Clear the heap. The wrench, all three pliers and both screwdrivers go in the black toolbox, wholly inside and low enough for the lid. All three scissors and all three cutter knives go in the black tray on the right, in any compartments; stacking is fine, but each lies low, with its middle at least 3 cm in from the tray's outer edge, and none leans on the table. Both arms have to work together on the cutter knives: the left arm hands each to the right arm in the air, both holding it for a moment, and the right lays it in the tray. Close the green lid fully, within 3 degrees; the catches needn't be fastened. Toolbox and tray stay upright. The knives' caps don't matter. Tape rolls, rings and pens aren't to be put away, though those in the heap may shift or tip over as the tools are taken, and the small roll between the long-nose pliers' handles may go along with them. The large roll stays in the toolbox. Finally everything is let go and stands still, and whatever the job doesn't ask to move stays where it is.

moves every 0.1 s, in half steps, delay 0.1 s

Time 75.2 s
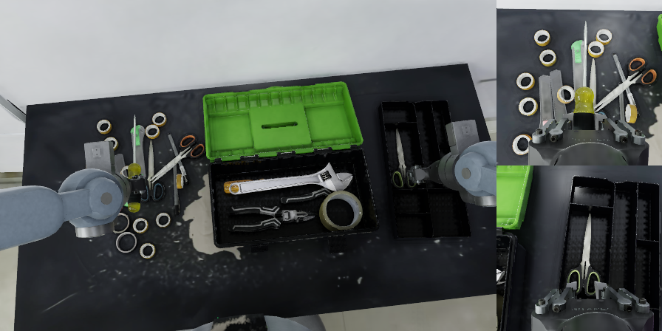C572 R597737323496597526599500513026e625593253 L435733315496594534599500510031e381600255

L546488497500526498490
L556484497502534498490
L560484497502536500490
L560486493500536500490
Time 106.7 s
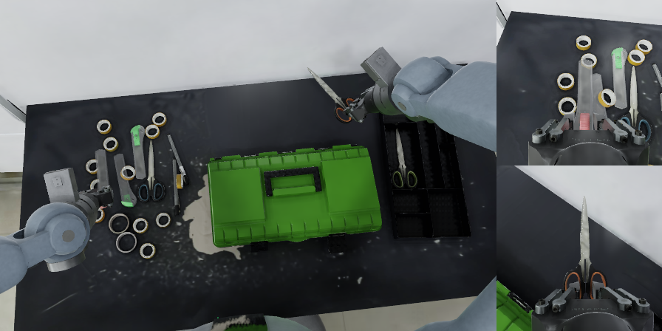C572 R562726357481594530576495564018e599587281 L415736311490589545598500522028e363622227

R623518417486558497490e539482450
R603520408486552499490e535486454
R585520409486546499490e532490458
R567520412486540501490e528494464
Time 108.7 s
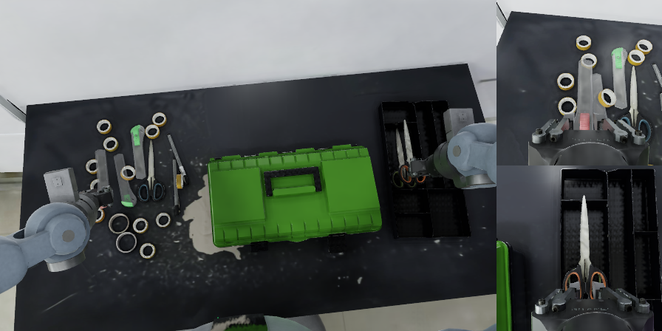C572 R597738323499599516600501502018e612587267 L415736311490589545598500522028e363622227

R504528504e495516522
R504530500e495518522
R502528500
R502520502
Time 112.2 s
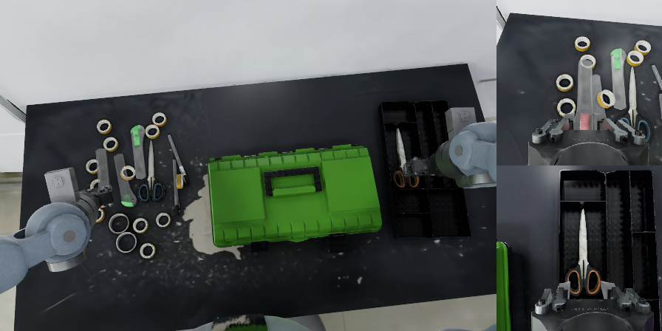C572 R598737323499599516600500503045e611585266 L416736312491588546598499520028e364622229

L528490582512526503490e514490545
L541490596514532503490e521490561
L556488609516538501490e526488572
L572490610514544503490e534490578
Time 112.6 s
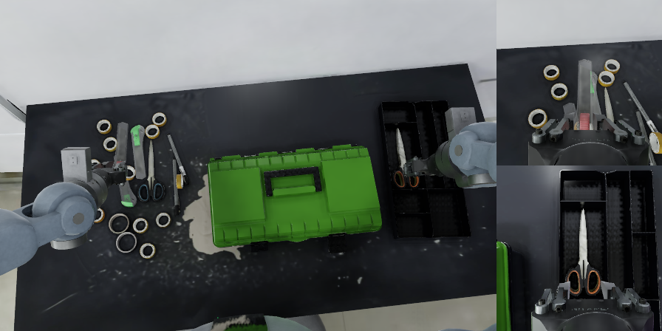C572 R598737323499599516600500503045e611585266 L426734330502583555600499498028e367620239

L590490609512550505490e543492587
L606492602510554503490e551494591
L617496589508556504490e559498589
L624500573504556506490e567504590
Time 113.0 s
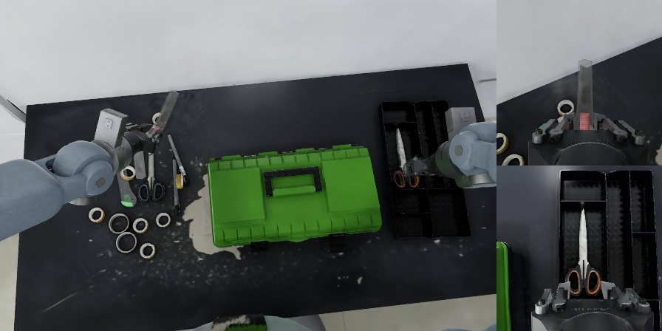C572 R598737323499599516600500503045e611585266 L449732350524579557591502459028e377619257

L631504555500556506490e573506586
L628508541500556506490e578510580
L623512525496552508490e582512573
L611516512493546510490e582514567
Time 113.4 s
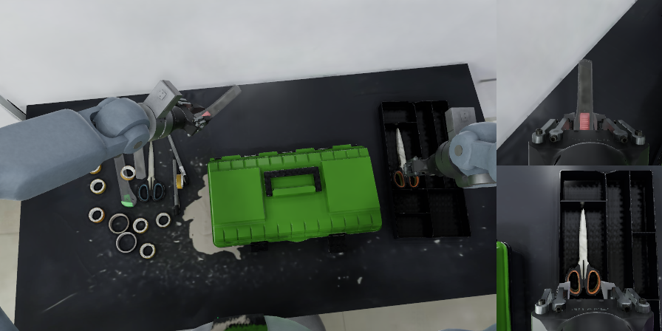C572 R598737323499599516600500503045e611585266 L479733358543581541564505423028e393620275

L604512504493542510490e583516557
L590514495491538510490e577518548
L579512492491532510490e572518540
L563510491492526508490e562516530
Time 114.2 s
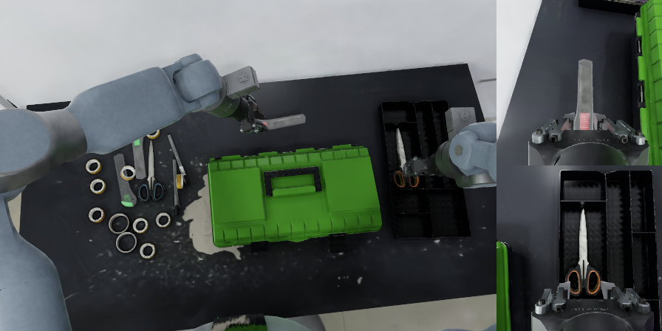C572 R598737323499599516600500503045e611585266 L512737353546588510522500402028e419625291

L496500504
L496500504
L496500504
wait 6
R496498508e496500504
R486496529506492500500e493502510
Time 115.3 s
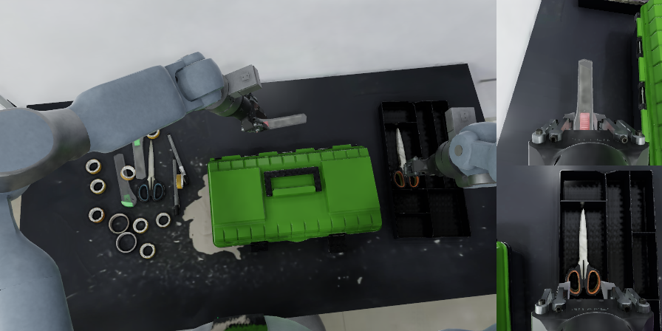C572 R598737323499599516600500503045e611585267 L512738353545589510522500402028e420626291

R475492561512482503500e491506516
R461488584518472505500e489510523
R446482605522464507500e486512529
R426478610524458507500e484518533
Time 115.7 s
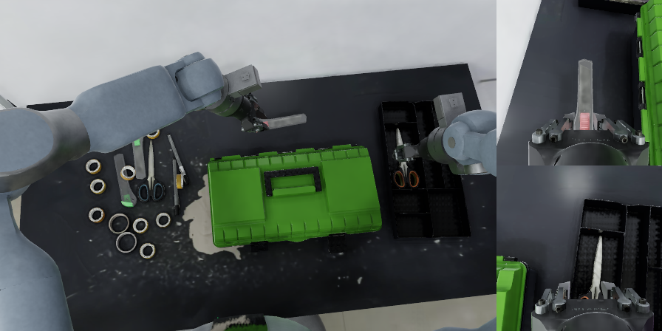C572 R590734336492597525598503520045e609586270 L512738353545589510522500402028e420626291

R408474613526450509500e480520537
R388474600521444511500e478524541
R383474586520440509500e478530543
R374476569517436511500e476532543
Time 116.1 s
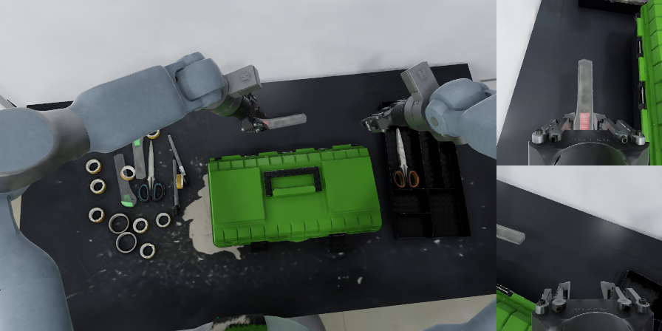C572 R568729357473590533582503558045e605590278 L512738353545589510522500402028e420626291

R375482547516434509500e476536543
R384488528512434507500e476540541
R397494506508434504500e476542539
R416502497506438500500e476542537
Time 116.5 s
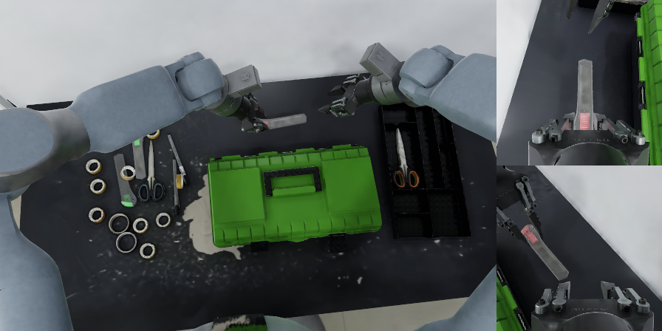C572 R542725363453585522542500591045e600598286 L512738353545589510522500402028e420626291

R435508488502444498500e476542533
R451512483502448498500e478542529
R469516484500456496500e483538525
R483518485498464494500e485534521
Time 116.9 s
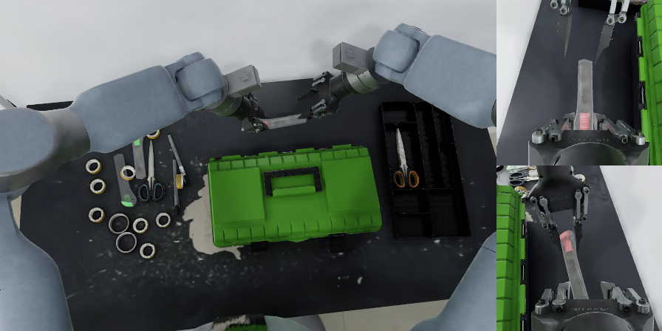C572 R529727359449586501501499600045e595606293 L512738353545589510522500402028e420626291

R491514489500470494500e487528515
R496510494500478496500e491522510
R498506498500490498500e496514506
R500504502e498506502
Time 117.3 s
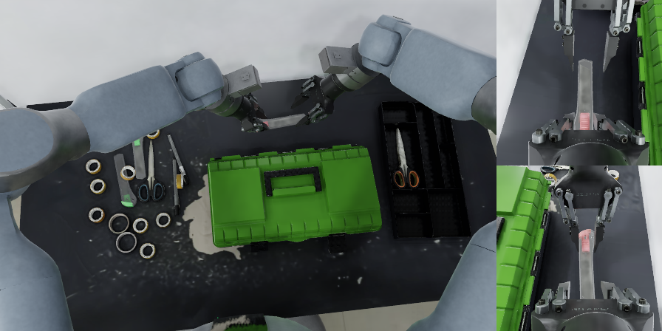C572 R527730355453588491480500598045e593611296 L512738353545589510522500402028e420626291

hold
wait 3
R494512502
R490520503
R488524501
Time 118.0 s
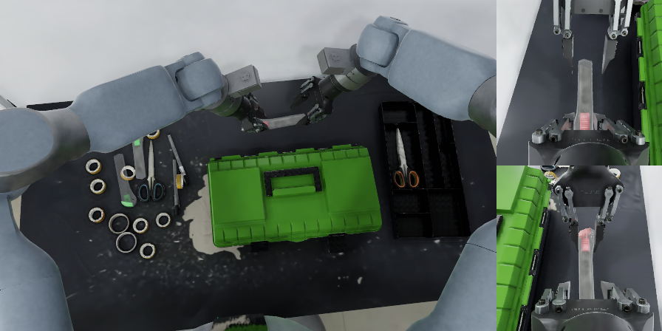C572 R526732356454588491480500598045e592612296 L512738353545589510522500402028e420626291

R492514504
R492512502
R490514503
R490518499
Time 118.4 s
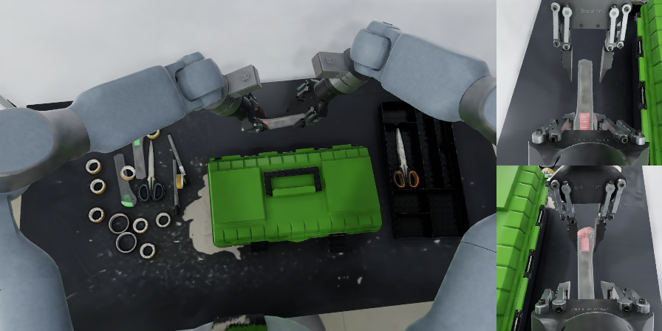C572 R524736356454588491480500598045e590614298 L512738353545589510522500402028e420626291

R492514500
R494506502500500500460
R496500504500500500460
R498498504500500502467
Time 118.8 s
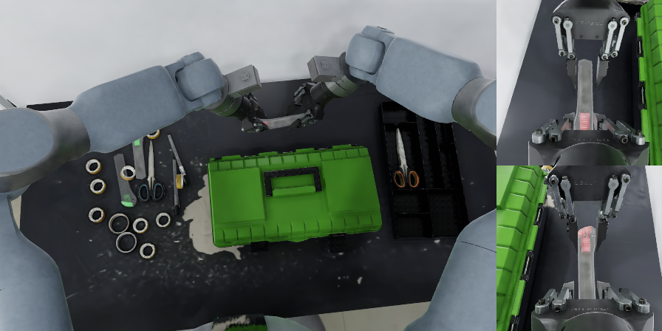C572 R523738355454588491480500598029e589616299 L512738353545589510522500402028e420626291

R500498500500500502477
R500498500500500500477
R500498500500500500477
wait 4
L500500500500500500514
L500500500500500500511
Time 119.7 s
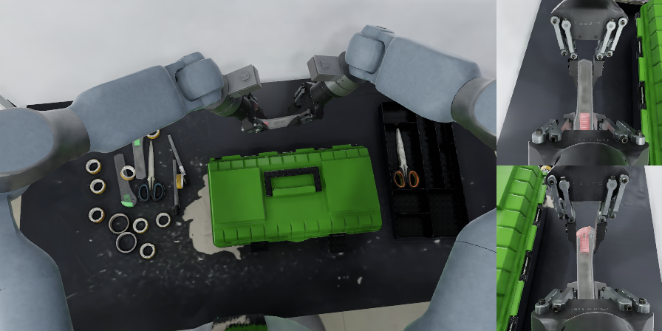C572 R523738356454588491480500598024e589616299 L512738353545589510522500402029e420626291

L500500500500500500509
hold
hold
hold
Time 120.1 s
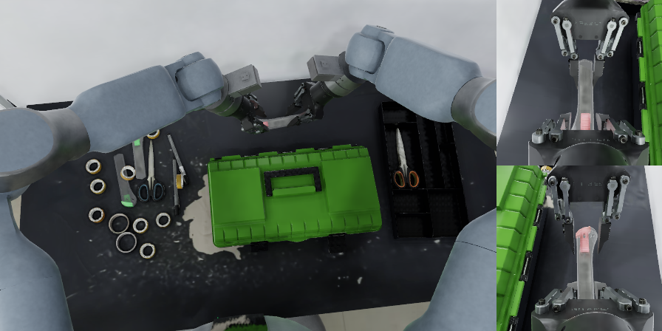C572 R523738356454588490480500598024e589616299 L512737353545589510522500402038e420625291

hold
L498496498
L496490498
L494488498
L494490496
L496490496
L496490496
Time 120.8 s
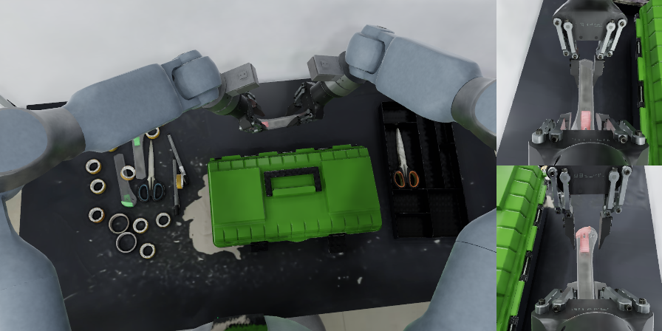C572 R523738356454588490480500598024e589616299 L511736353545589510522500402038e419624291

L498490496
L498492496e502484498
L498492496e502484500
L496492498
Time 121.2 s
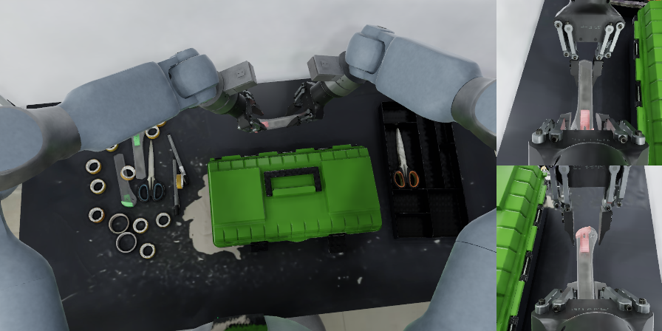C572 R523738356454588490480500598024e589616299 L510734353545589510522500402038e418622290

L498492496
L496492498
L496492498
L496492496
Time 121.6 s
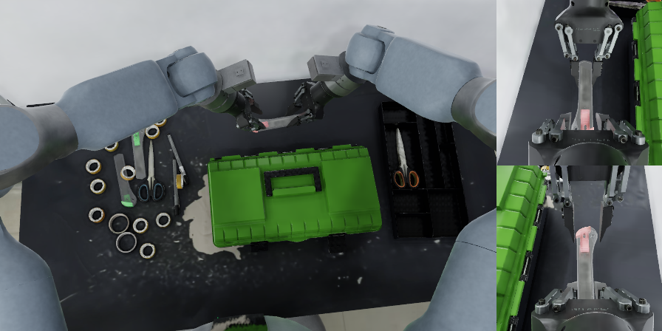C572 R523738356454588490480500598024e589616299 L509732353545589510522500402038e418620290

L496494496
L498496496
hold
hold
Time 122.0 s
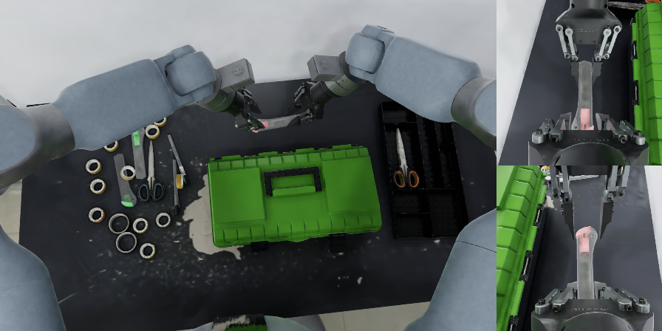C572 R523738356454588490480500598024e589615299 L509731353545589510522500402038e417620290

hold
R502500502500502500490e502498498
R508498504500508502490e504490496
R520494507500518502490e508480492
R534494508498528502490e513470487
R545492511498536502490e515464483
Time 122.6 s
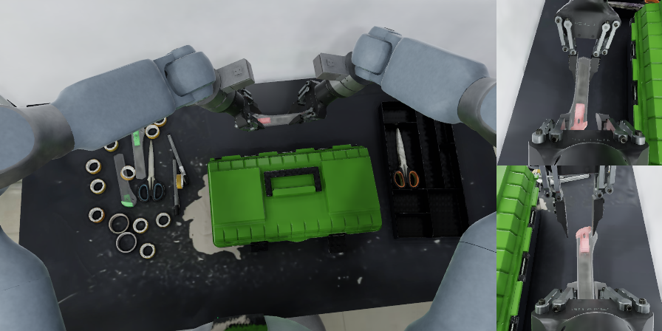C572 R525736357451587495490500600024e590613298 L509731352545589510522500402038e417619289

R565494514498544502490e519458479
R583494515496552500490e521454475
R606498510496560498490e522452471
R622498505496564496490e524450467
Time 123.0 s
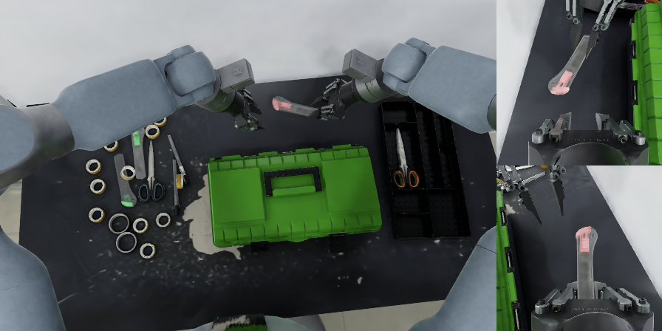C572 R539734362451586512526502596024e594604293 L509731352545589510522500402038e417619289

R643504492492568494490e524454463
R655506483492570494490e524456461
R664508467492570492490e524458461
R665510449491570489490e522462459
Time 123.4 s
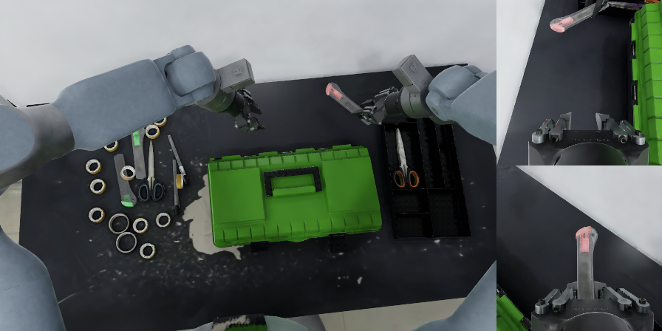C572 R570735361465589531571504570024e599595285 L509731352545589510522500402038e417619289

R654510432488566491490e520466461
R639510422488560491490e518470465
R621510421488552491490e516476469
R592508425490542493490e514482473
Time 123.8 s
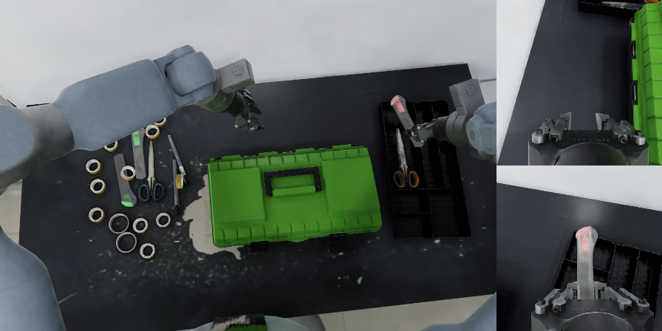C572 R601736349488593536596502529024e603588278 L509731352545589510522500402038e417619289

R567508440492532496490e511488481
R538506460494518498490e507494488
R515502485498506498490e502498496
R504500496
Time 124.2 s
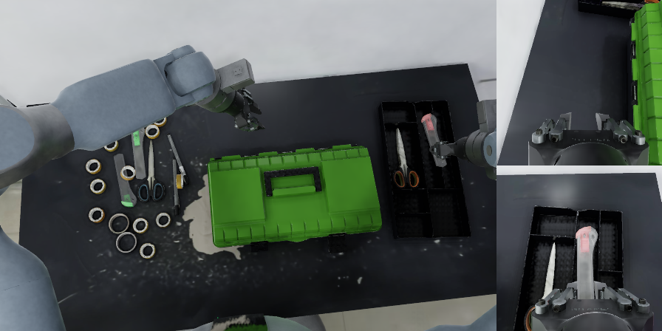C572 R613737339497594533600500509024e605586274 L509731352545589510522500402038e417619289

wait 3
Le498498500
L498498498502496494500e490494495
L496496494503490490500e481484489
L489496489503484488500e475478485
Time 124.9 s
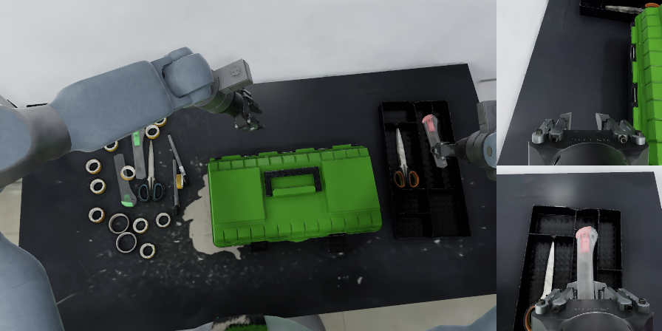C572 R613737338497594533600500509024e605586274 L509730352548587512525500403038e415618289

L487492487505480484500e469472480
L471492486505472482500e461468474
L455494485503460480500e458464470
L437496482501450482500e456462465
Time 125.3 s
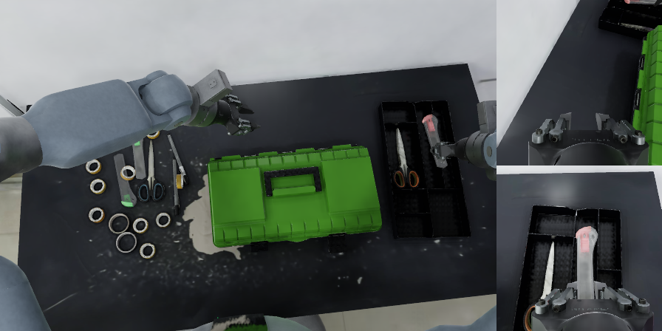C572 R613738338497594533600500509024e605586274 L504728352555579526544499410038e408612284

L411502477499444486500e454464461
L388508470495436488500e454464457
L362518458490428493500e454466455
L345526439488424499500e457470454
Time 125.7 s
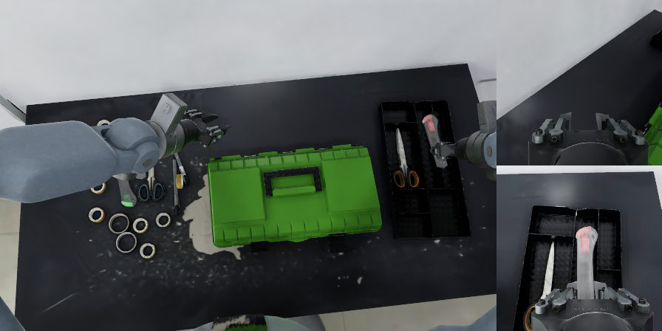C572 R613738338497594533600500509024e605586274 L482728350545574550580492441038e399605275

L336532417484424503500e459474454
L338536391480428507500e463478454
L351532378479434509500e468482458
L373528371479442511500e474486464
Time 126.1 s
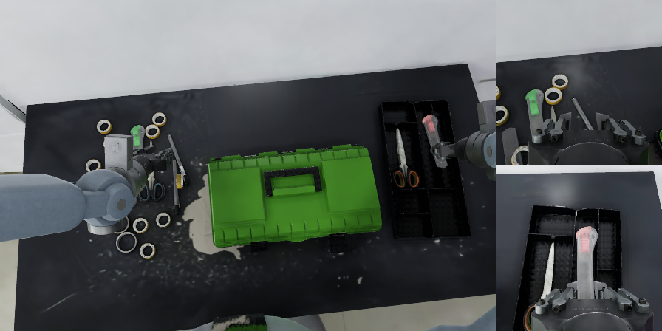C572 R613738338497594533600500509024e605586274 L446735333510582557599491495038e390600266

L399520378479452511500e480490471
L431512402484464507500e485492477
L463506442492480504500e491496487
L487502477498494502500e496500496
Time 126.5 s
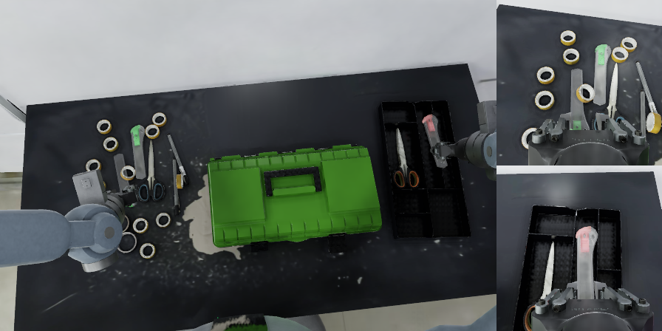C572 R614738338497594533600500509024e605586274 L426739311488588545596499528038e386597260

L496500496
hold
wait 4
L498512504
L497522510
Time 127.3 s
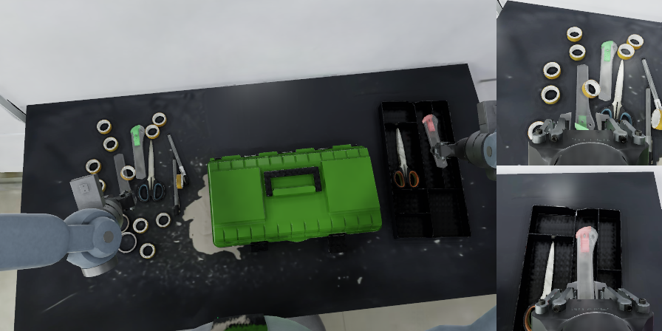C572 R614737338497594533600500509024e605586274 L425739309487588545596500529038e386598260

L497522514
R500508500 L497522516e492528506
R500516500 L495524516e488532503
R500520500 L493528514
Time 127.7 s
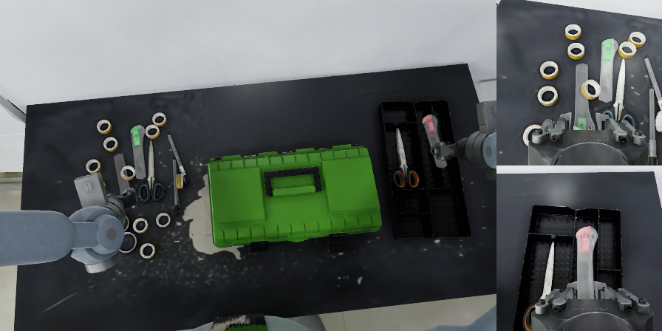C572 R613738338497594533600500509024e605586274 L425744311487588545596500529038e386602262

R502518500 L495524516
R502522500 L495522516
R502528500 L495522516
R502530500 L495520514
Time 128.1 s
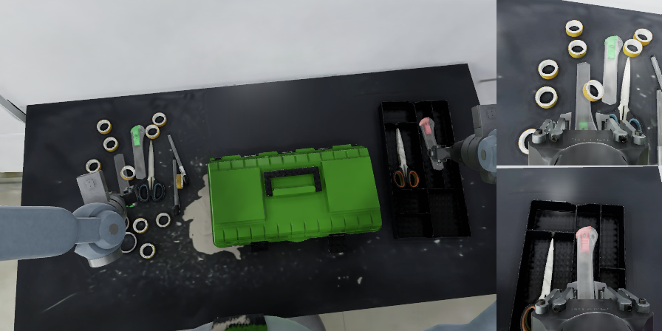C572 R613743338497594533600500509024e606590277 L423749314487589545596500529038e385607264

R502528500 L497518512e496522504
R504526500 L499518510e494522504
R504516500500500500514 L498512504500500500462
R504506502500500500506 L500504504500500500462
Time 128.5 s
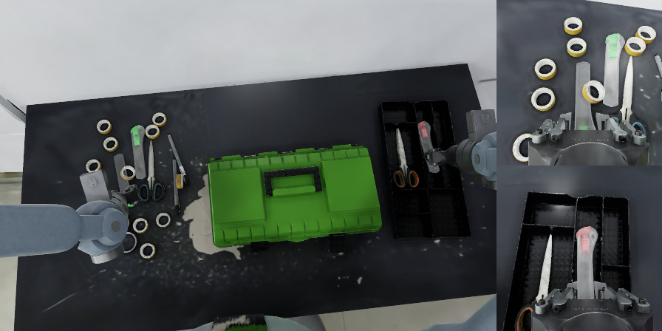C572 R613747338497594533600500509024e607593278 L423752315487588545596500529033e385610265

L500500502500500500474
L500500502500500500474
L500500502500500500474
hold
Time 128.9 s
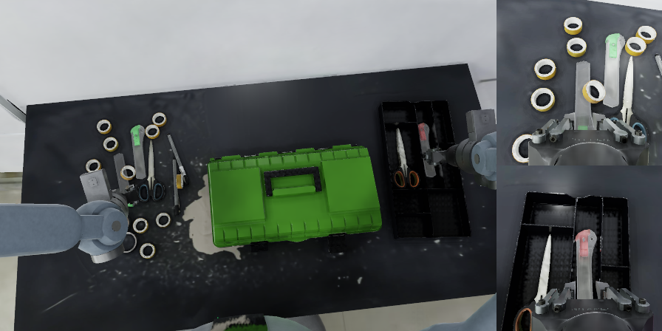C572 R613748338497594533600500509029e607593278 L423752316487588545596500529027e385611265

R500490498 L494500500
R500478498 L490500497
R498470500 L484498497
R496470500 L486498495
R496470500500500502517 L488492497
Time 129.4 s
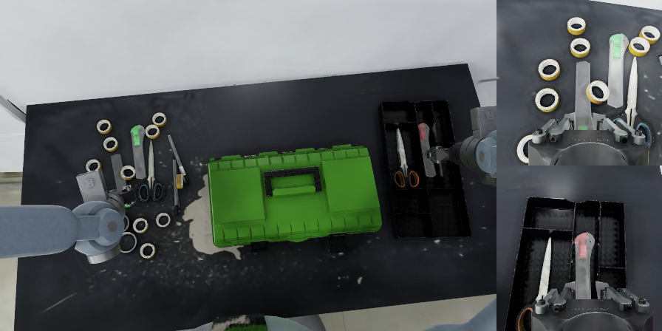C572 R614744338497594533600500509029e606590277 L421752315487588545596500529027e384610264

R498470498498500502517 L490488495
R498470498500500500511 L492486498
R496472500 L494488496
R496486498 L498482498
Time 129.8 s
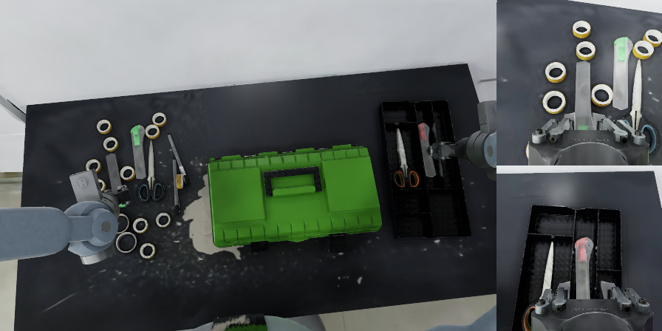C572 R614738338497594533600500509045e606586274 L419750315487588545596500529027e383608262

R498496500 L500478498
L500476498
L498480496
L500482496
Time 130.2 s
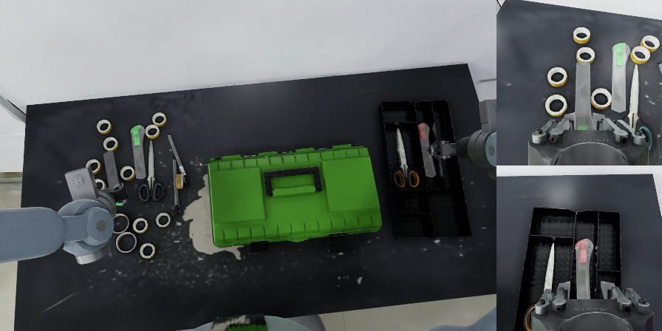C572 R614737339497594533600500509045e605585273 L419746315487588545596500529027e382605259

L500484496
L500484498
L498486498
L498488498
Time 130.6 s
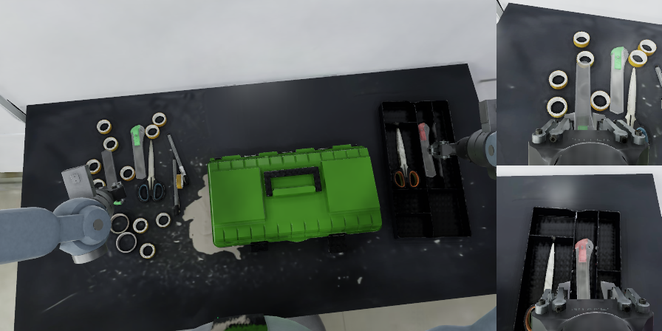C572 R614736338497594533600500509045e605585273 L419742315487588545596499529027e381603257

L500492496
L500492496
L500492496
L500492498e491502487
